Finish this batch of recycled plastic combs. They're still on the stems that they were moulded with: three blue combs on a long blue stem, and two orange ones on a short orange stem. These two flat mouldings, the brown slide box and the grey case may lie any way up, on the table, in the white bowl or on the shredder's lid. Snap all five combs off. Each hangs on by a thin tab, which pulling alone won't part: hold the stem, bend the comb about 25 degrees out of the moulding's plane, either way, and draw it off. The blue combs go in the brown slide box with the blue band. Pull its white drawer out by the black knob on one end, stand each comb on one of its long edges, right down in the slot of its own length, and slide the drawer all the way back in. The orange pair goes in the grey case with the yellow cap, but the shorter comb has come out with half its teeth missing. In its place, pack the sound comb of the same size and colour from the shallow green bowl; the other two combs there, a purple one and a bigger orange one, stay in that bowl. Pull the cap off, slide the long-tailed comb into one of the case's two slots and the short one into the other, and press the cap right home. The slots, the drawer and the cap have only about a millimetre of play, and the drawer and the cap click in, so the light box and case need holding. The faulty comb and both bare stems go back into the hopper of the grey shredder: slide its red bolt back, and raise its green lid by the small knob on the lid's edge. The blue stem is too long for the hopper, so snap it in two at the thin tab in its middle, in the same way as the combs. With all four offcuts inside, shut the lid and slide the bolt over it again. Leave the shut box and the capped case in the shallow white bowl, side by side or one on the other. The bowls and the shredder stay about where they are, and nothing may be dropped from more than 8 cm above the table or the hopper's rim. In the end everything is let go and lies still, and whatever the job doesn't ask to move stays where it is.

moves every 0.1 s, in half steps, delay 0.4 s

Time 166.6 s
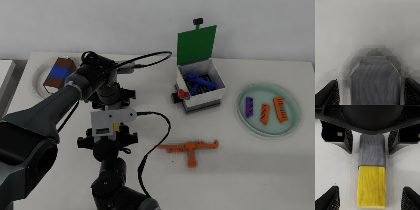C560 R467654322493561579600500508057 L465667345499599513600500507059

R503542514506504500500 L503504508
R503552516506504498500 L503506510500502500500
R501556514 L505508512
R501540508 L503510510
R498524506 L503508508
R498510504 L502506506
R498508502 L502504504
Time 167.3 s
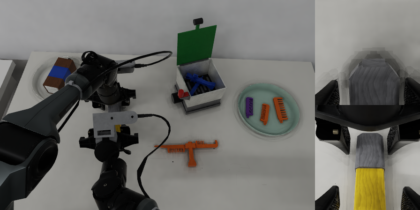C560 R467657324495559581600500507057 L465667345500599514600499507059

R498510502 L502502504
R498510502 L502502502
R498508502
R498504502
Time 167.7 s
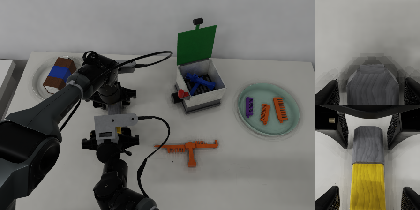C560 R468660324495559581600499507057 L466668346500599514600499507059

R498506504
R498512504
R499520508
R499522510
